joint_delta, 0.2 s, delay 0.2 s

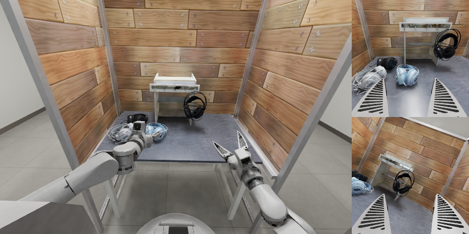R joints -107 -29 -8 -106 -2 12 -13, 340 -232 252, 98 15 8, 10 -90 42, 119. L joints 75 45 33 -117 -55 21 41, 422 178 221, 94 -5 -34, -5 -100 0, 119. Base. Camera -240 27 685, 88 0 -48, 1 -100 2

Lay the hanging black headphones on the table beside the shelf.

B520499501
